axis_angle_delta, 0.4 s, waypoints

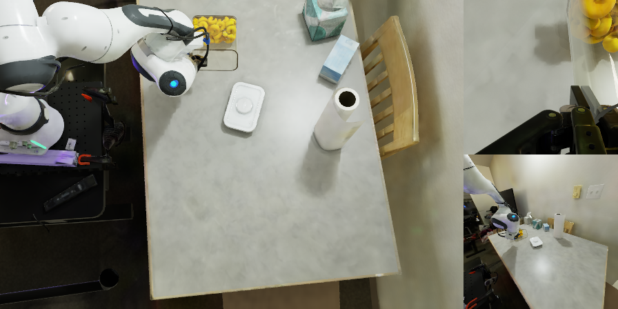R 492 177 74, 11 61 -78, 99 -16 1, 3. Camera 561 -501 1379, 2 25 -97, 99 -10 0

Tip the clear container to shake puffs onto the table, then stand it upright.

position: 1.0 1.0 -0.9; rotation: 0.96 -0.26 -0.02 10.8; gripper: 0.0
